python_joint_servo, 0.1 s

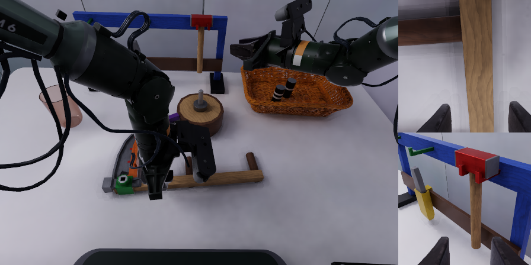R joints 3 115 -57 -60 -55 33, 463 -122 192, 64 74 -23, 75 -66 -3, 29. L joints -49 112 -61 1 44 33, 205 46 42, -3 -1 -100, -99 -10 3, 42. Camera -19 -18 439, 65 -3 -76, 0 -100 3
right.servo_j([0.055, 2.001, -0.989, -1.056, -0.960, 0.574])
right.gripper.move(0.029)
left.servo_j([-0.848, 1.951, -1.064, 0.013, 0.771, 0.577])
left.gripper.move(0.042)

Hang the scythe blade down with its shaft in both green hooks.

right.gripper.move(0.030)
left.servo_j([-0.850, 1.982, -1.040, 0.014, 0.724, 0.574])
